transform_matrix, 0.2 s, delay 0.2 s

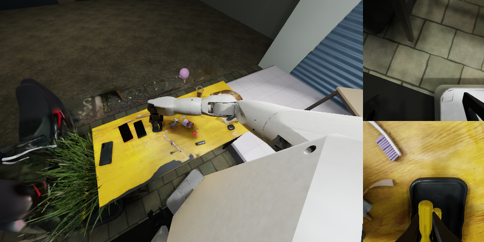R 599 -162 58, -11 9 -99, 64 77 0, 14. L 190 305 -374, 58 1 -82, 0 -100 -1, 89. Base. Head -45 60. Camera 186 0 825, 35 -36 -86, -71 -70 1
right matrix: -0.763 0.637 -0.109 0.599 0.630 0.771 0.091 -0.162 0.141 0.001 -0.990 0.058; gripper: 0.014
left matrix: 0.817 0.004 0.577 0.190 -0.001 -1.000 0.009 0.305 0.577 -0.008 -0.817 -0.374; gripper: 0.089
base: 0.000 0.000 0.000
head: -0.788 1.043

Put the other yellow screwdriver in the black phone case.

right matrix: -0.769 0.630 -0.107 0.601 0.623 0.777 0.095 -0.155 0.143 0.007 -0.990 0.043; gripper: 0.000
left matrix: 0.817 0.005 0.577 0.190 -0.001 -1.000 0.010 0.305 0.577 -0.009 -0.817 -0.374
head: -0.788 1.040
